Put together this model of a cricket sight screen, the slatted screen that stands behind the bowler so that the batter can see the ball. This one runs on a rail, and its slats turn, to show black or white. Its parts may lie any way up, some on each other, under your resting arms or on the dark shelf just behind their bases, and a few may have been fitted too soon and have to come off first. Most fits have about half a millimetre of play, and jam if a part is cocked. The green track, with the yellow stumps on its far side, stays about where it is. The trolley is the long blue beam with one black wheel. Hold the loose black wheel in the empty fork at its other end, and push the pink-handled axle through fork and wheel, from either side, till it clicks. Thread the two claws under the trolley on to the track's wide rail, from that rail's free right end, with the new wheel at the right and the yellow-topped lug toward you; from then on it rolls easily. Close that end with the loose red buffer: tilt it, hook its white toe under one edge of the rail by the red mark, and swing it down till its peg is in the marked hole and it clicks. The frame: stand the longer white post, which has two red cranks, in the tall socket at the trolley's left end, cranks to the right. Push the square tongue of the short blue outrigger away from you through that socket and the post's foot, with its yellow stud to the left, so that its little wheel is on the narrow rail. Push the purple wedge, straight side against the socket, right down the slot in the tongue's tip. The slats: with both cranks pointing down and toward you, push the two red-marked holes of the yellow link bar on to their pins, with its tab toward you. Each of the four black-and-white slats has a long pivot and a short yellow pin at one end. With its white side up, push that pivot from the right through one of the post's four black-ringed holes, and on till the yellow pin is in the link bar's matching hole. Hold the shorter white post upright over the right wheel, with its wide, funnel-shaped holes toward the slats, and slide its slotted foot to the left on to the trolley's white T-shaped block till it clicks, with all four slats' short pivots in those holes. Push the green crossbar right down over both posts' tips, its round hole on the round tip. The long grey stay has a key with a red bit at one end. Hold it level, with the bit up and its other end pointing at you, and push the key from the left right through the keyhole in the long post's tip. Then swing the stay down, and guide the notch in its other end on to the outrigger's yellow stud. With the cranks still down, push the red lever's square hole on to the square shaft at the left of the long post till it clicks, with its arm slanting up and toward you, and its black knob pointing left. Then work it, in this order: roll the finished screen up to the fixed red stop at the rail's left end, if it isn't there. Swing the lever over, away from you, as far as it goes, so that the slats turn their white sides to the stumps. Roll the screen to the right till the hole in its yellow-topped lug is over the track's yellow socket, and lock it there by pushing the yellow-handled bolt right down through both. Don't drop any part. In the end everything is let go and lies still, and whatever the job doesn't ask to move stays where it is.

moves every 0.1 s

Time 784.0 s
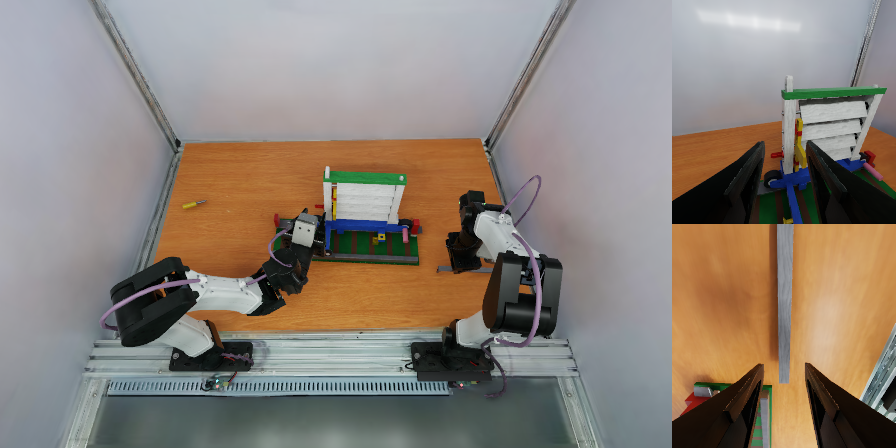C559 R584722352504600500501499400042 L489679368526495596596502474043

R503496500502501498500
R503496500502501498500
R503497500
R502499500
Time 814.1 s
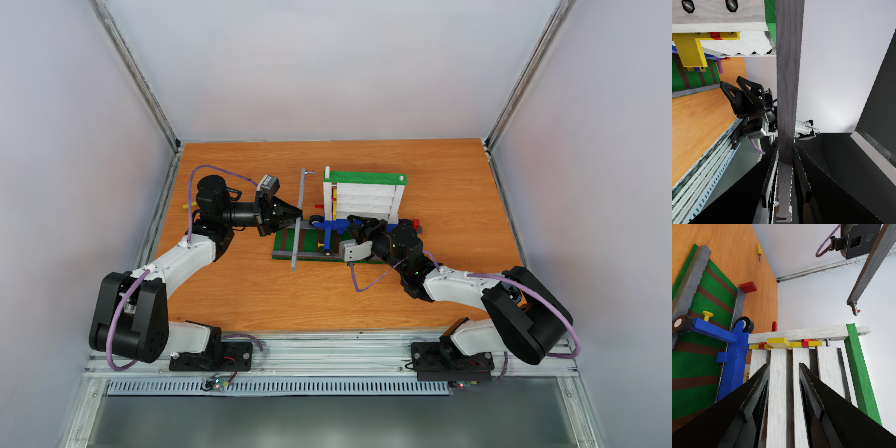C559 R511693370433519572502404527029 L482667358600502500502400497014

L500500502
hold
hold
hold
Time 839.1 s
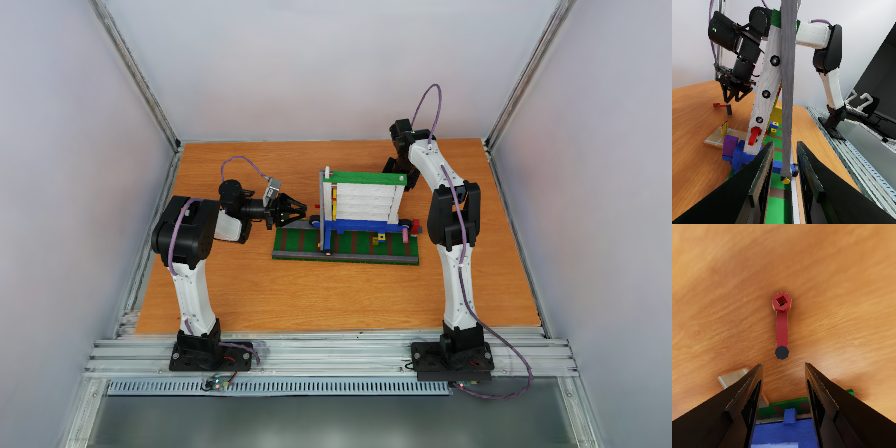C559 R548721419494598518590513458042 L481697380600499495495470405024

R500497502
R500498501
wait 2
R498502503503501500500
R496504506505501499500
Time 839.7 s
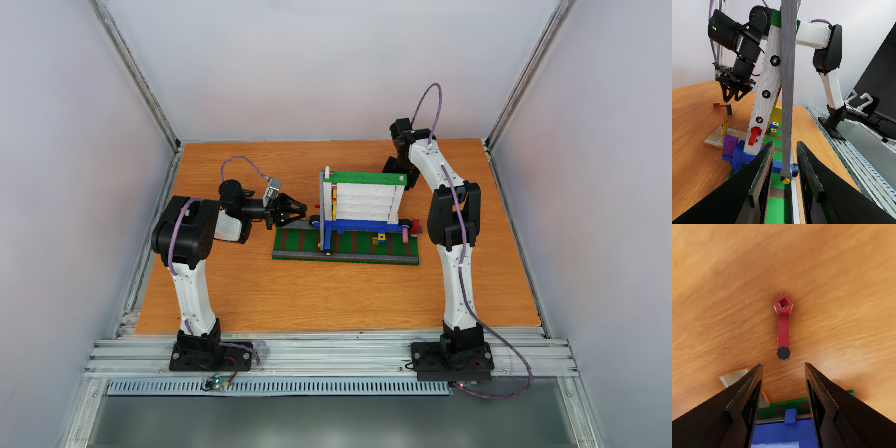C559 R548721420494598519590514458042 L481697380600499495495470405024

R496507505506501499500
R498509502506501498500
R498507501505501498500
R497501502506501498500
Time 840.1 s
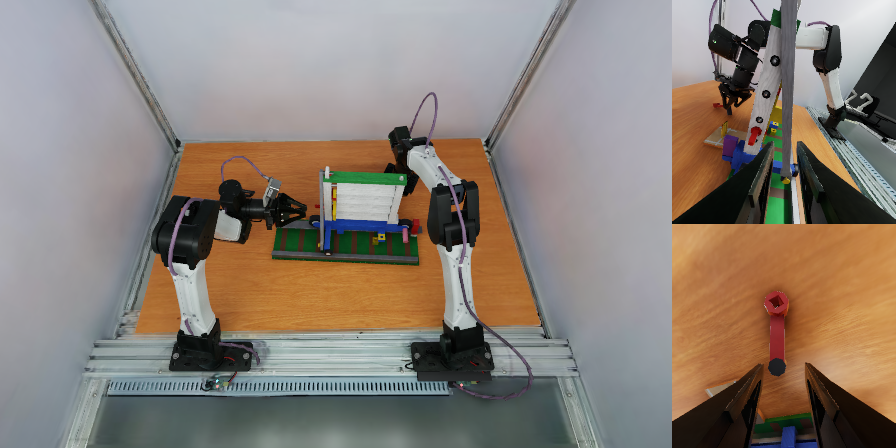C559 R548728420495598519590513458042 L481697380600499495495470405024

R496495506507501499500
R496497505506501499500
R497497505505501499500
R498498504504501498500
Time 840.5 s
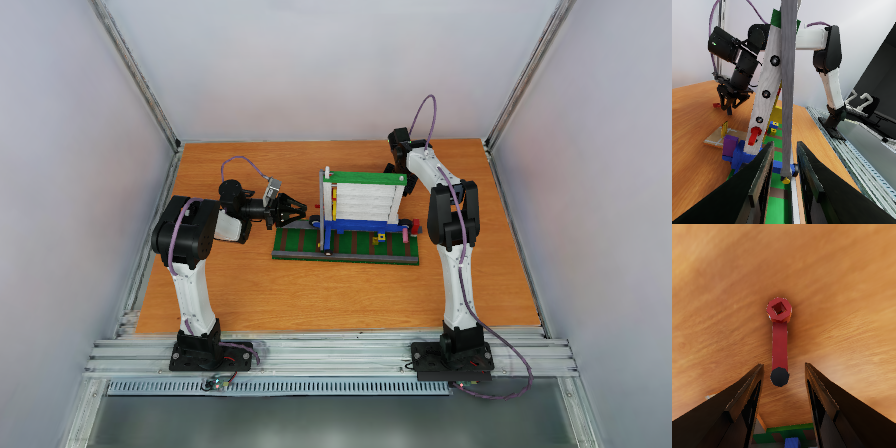C559 R548729421495597523589515457042 L481697380600499495495470405024

R499500503503500498500
R499504501
R499506500
R499509499
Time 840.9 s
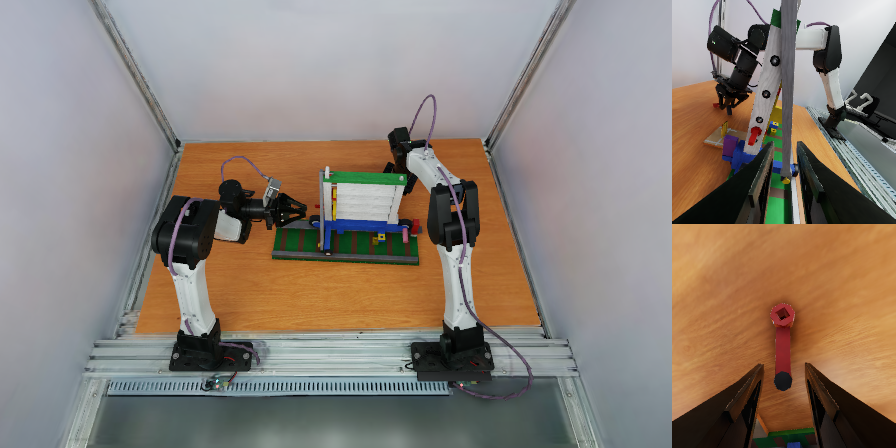C559 R548730422495597525589516457042 L481697380600499495495470405024

R500509498
R500507497
R500506497
R500506496
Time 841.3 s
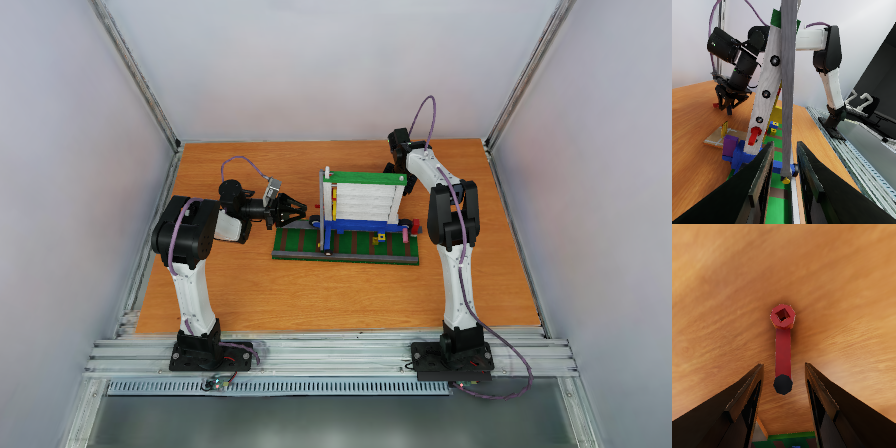C559 R548730423494597525589516457042 L481697380600499495495470405024

R500506496
R500506496
R499504497
hold
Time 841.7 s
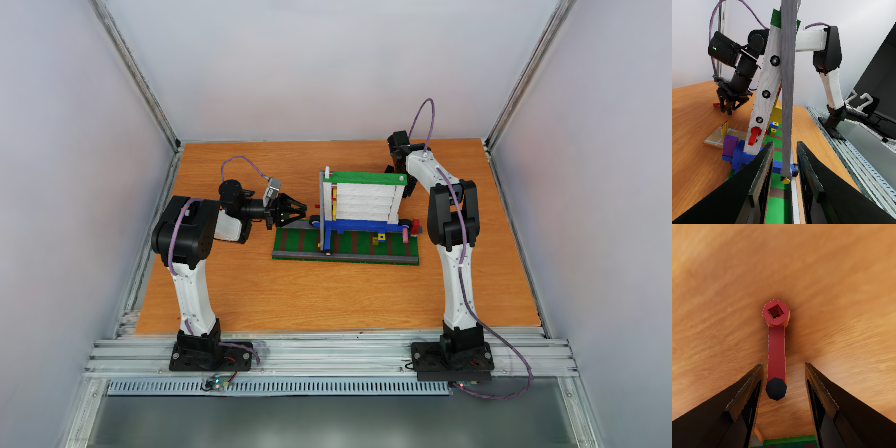C559 R549732422496597524589514457042 L481697380600499495495470405024

R497498501
R498498500
R500498500
R501498500
